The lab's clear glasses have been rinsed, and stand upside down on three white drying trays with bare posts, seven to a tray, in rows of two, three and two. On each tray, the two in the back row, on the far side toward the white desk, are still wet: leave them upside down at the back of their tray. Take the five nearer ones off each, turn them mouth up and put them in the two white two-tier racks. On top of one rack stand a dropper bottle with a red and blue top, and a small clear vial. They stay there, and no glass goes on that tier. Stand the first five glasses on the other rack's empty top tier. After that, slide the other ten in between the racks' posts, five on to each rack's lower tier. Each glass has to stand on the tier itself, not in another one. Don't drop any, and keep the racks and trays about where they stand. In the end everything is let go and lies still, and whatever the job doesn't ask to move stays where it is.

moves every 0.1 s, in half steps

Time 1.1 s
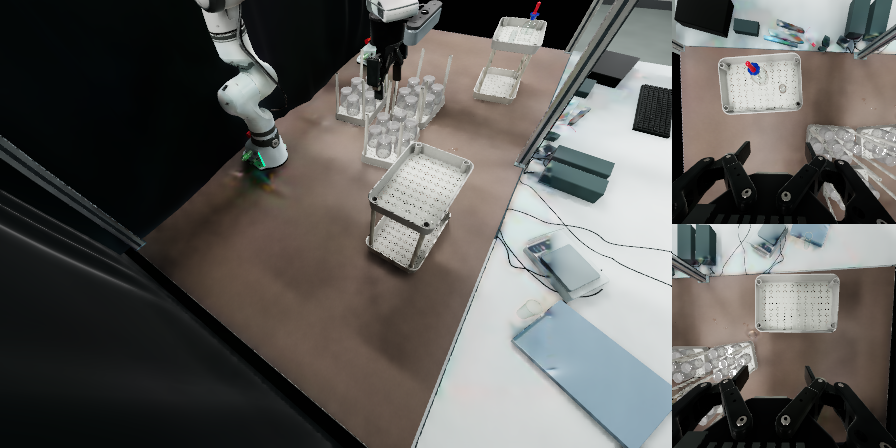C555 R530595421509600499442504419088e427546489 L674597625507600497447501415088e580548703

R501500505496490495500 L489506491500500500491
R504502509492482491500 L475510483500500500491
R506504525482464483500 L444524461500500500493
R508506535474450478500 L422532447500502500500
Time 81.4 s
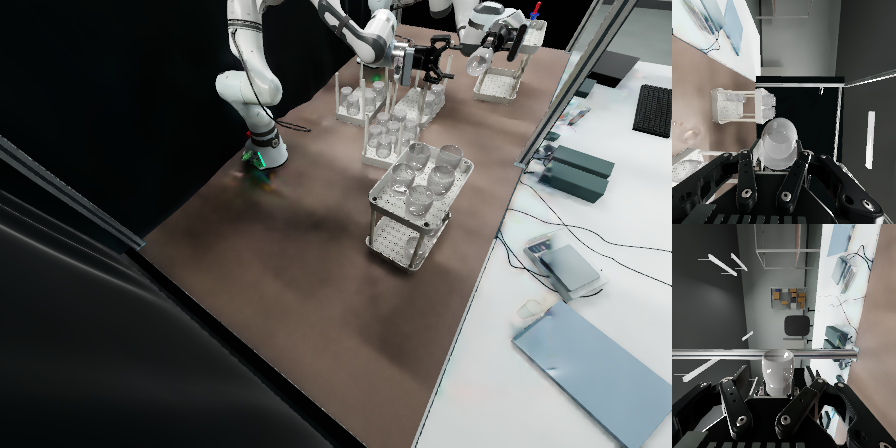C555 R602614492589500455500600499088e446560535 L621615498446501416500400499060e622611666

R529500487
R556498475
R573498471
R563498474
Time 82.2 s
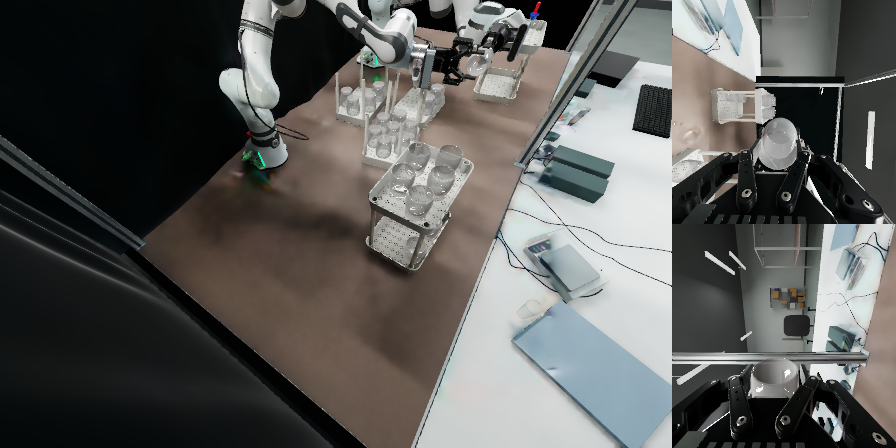C555 R617614485589500455499600500072e459568534 L621615498446501416500400499060e622611666

R500496500500500500460
R500498500500500500460
R500498500500500500460
R500498500500500500460 L499500502500500500520
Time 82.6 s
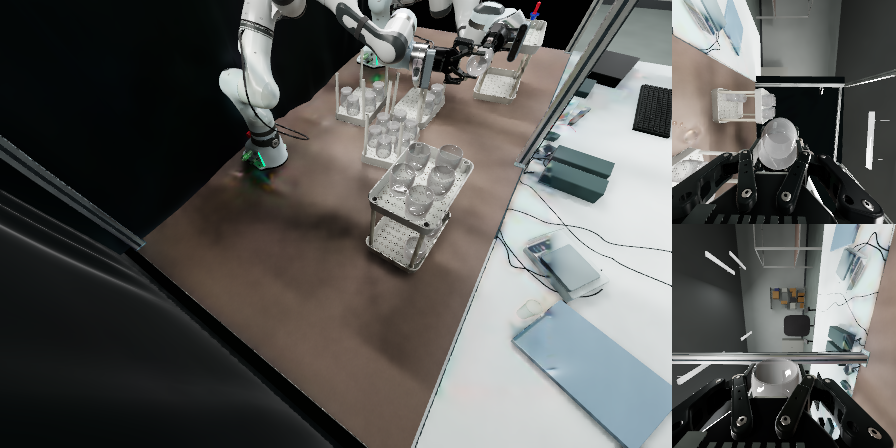C555 R617614485589500455499600500068e458568534 L621615498446501416500400499060e622611666

L501500503500500500520
R486500501 L508500514500500500520
R472498500 L514504527500500500513
R440506488495506504490 L508510551504500498500
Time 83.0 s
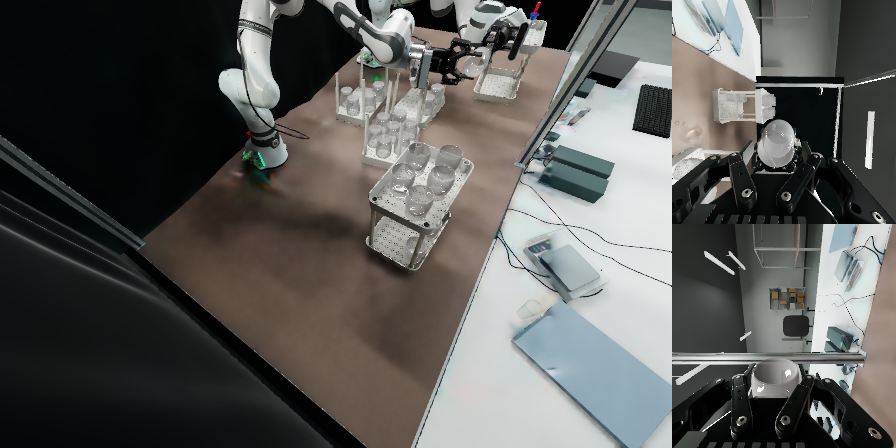C555 R614615485589501454498600499068e456566535 L623615501446501416500400499080e624609670

R417514475492512509490e445476519 L495512564507500495500
R402534450487524518490e448490537 L455520569518500489500
R401546440481530524490 L427526566526500487500
R401554428477532531490 L396534567532498484500
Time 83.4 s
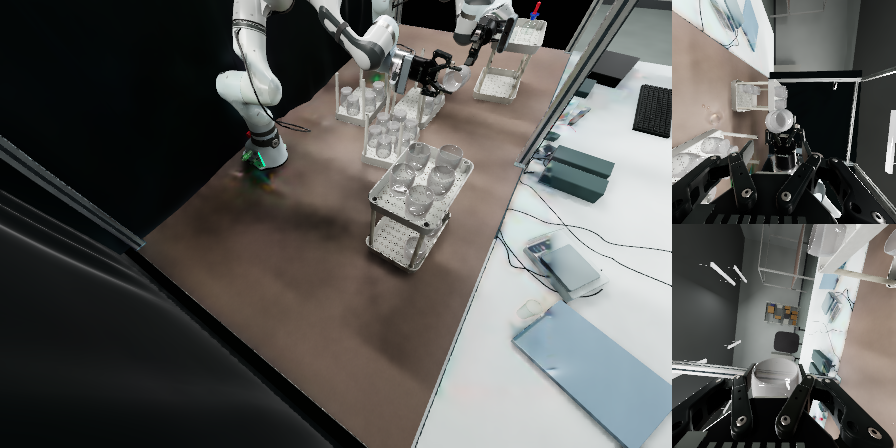C555 R595623475579508440482598489068e447564541 L612619514446516418492401486080e628597683

R397554426478528534490 L391534571534498481500
R394550427477520535490 L387538578535498479500
R394552427476514537490e474510529 L390536577536496477500
R395552430477506540490e478506522 L386532572537494476500
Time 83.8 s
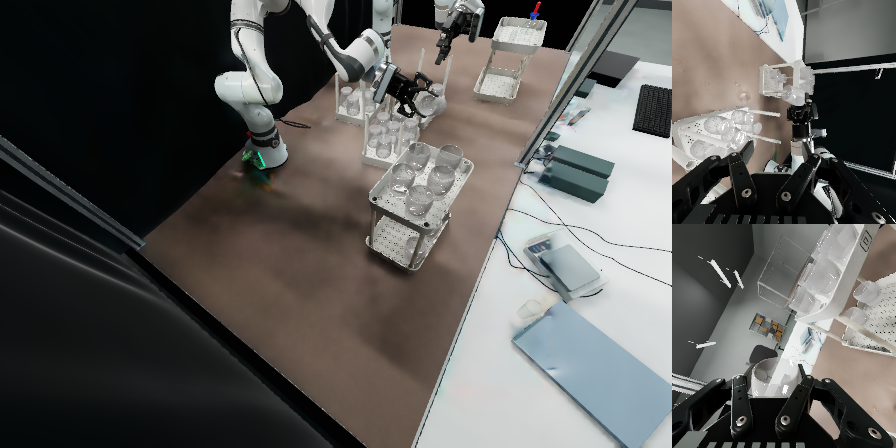C555 R573635459567517428454586477068e442565546 L588625529451544425478410462080e615573690

R399550432477498544490 L385530570538494474500
R399552432477484551490 L388528565541494473500
R399558427479476555490 L387530564544496472500
R412566425477472551490 L389532560544496472500
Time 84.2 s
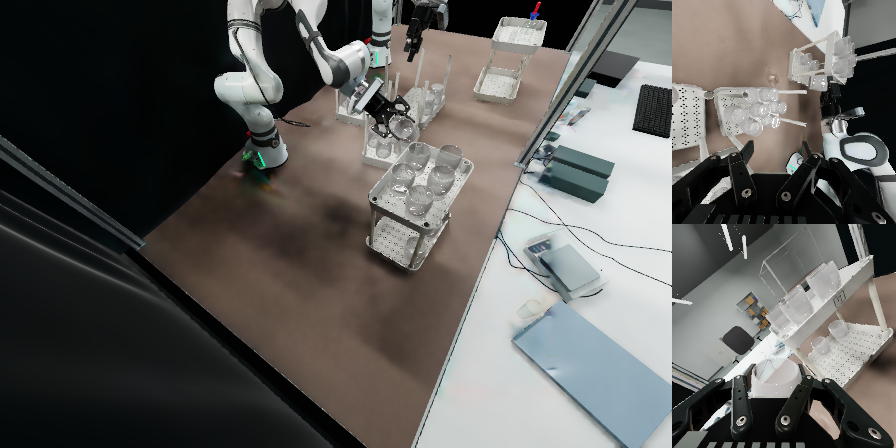C555 R552647444566530431430557457068e440561542 L563631543464573441463431438080e585552693

R422572424473472547490 L390536561543496474500
R434584427465478535490 L395546561542498476500
R440588428463484527490 L398548561544498477500
R444594426458490517490e590546497 L399546562542496476500
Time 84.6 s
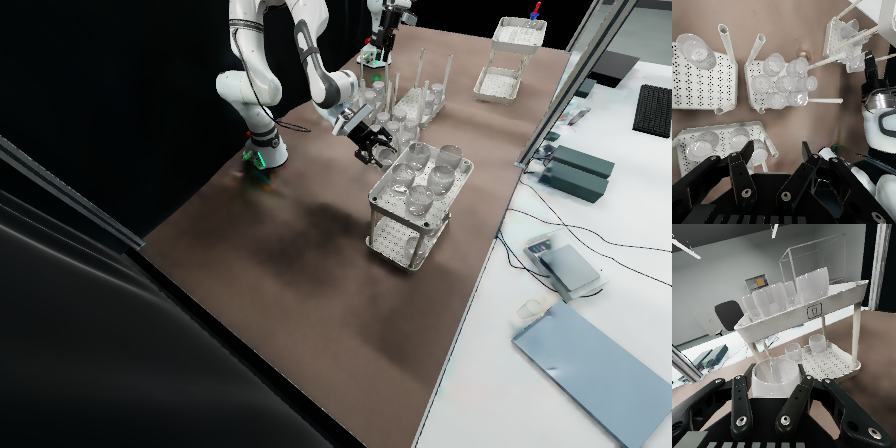C555 R537664428567530433426525437068e448561533 L539640557480592467454461420080e568549692

R445594424455494511490e614586523 L396542560540498475500
R456582433458496505490 L399546559539498477500
R462574446464498502490 L403546555538498478500
R480544470477498500490e565602536 L428554539528498484500
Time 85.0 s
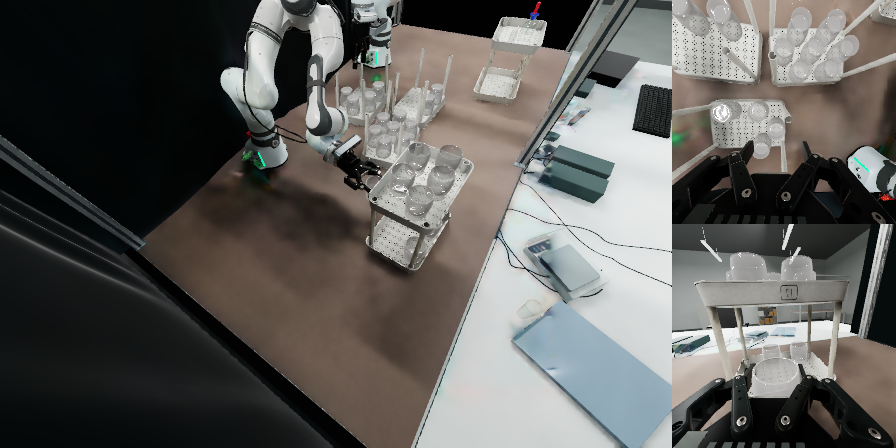C555 R528680415568514428427503432068e468579537 L517649570495600493451492413080e568553682

R485526478485500498490e540572523 L446564529520498486500
R500506493494500499490 L479584513508498493500
L491594504504500498500
L502574497
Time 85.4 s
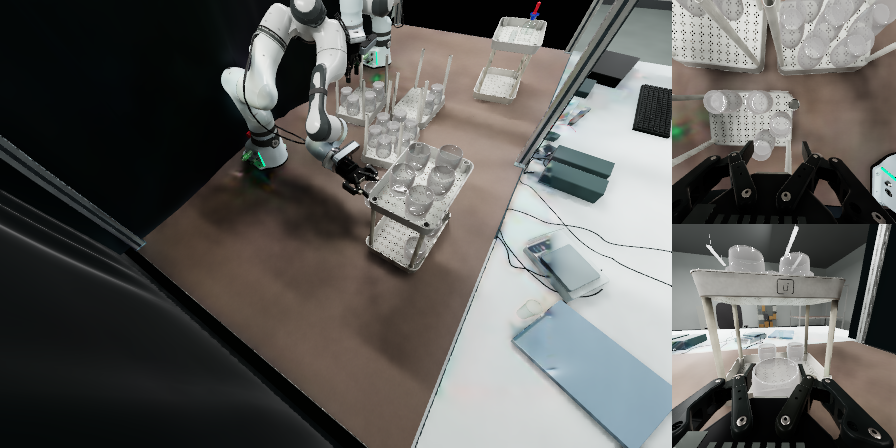C555 R527683413568511428427500432068e472587540 L512665573500600500451500413080e568558672

L503550499
L499516497
L500506500
L501504498
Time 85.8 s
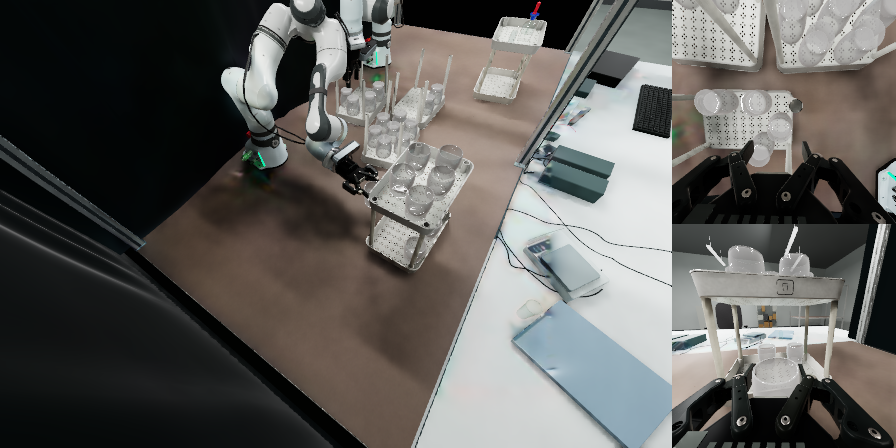C555 R527682413568510427427500432068e472587540 L512669573500600500451500413080e569560670

L503504499
Le491498499
Le491498499
hold
hold
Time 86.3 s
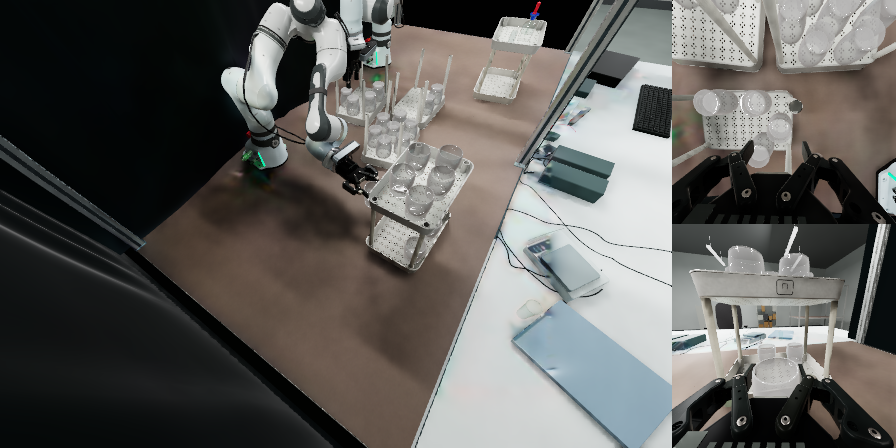C555 R527682413568510427427500432068e472587540 L512669573500600499451500413080e568560671

hold
hold
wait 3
R508500491 L500514500
R518500481 L501528503
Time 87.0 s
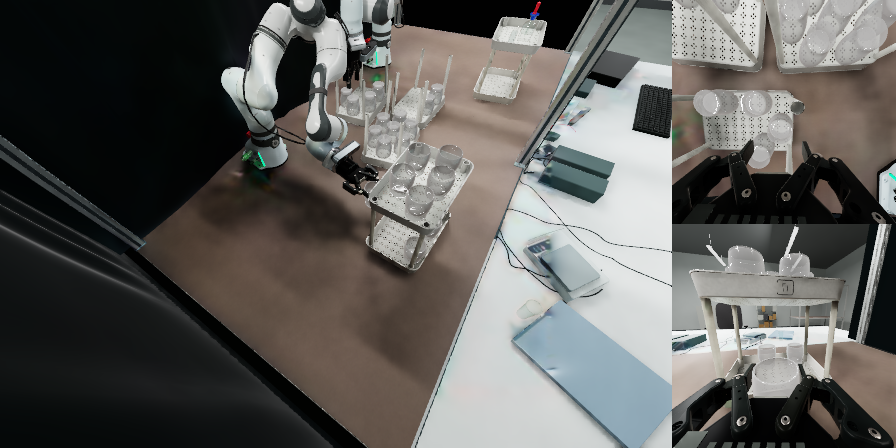C555 R528682412568510428427500431068e473587539 L512671573500600500451500413080e568560670

R539502458 L501562503
R553504441 L500584500
R563506432e544548468 L497580498
R563508435e540552470 L498560496
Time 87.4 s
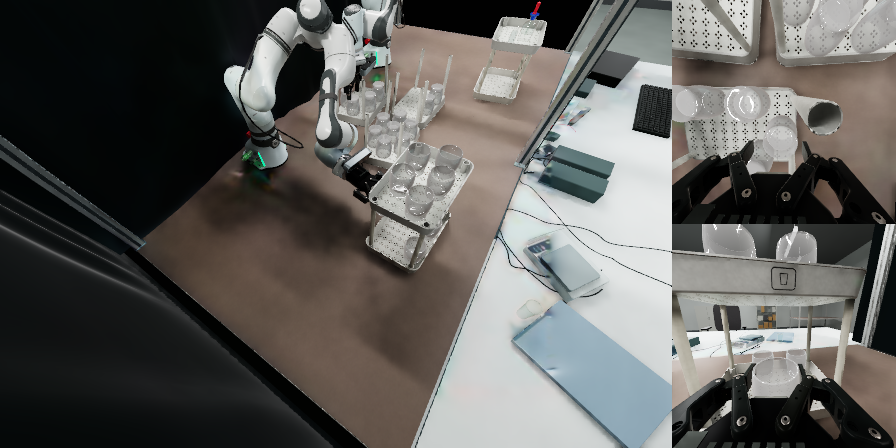C555 R538682400568510427427500432068e480592531 L512686574499600500451500413080e569565665

R561512443 L500534496
R558516444 L499530497
R550528441 L499520497500500500460
R548542445e536564458 L500508496500500500460
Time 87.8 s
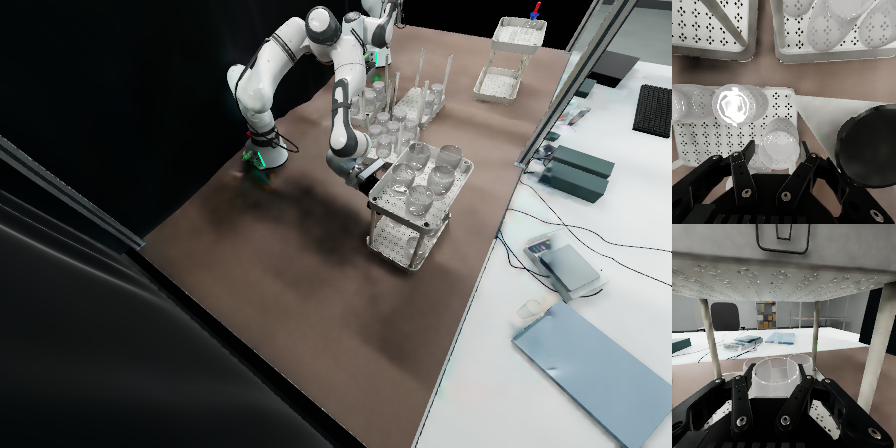C555 R549685389568510427427500432068e486600523 L512690574499600500451500413071e569567662

R544550456e532574470 L502498497501500498460
R544548463 L501498498501500498460
R527538477 L500488500501500498460
R510530483 L498474499500500500460
